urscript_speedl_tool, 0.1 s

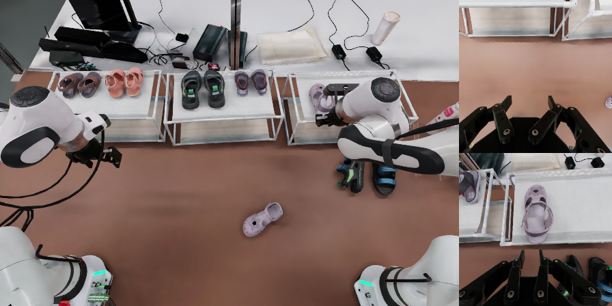R 361 794 532, -4 93 37, 100 3 4, 38. L -422 760 342, 0 100 0, 100 0 1, 83. Camera 1012, 0 89 46, 100 0 0

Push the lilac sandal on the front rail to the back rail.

speedl(in_tool([0.110, -0.001, 0.059, 0.03, -0.02, 0.02]), a=5) # right
rq_move(147) # right
speedl(in_tool([0.000, 0.000, 0.000, 0.00, 0.00, 0.00]), a=5) # left
rq_move(5) # left
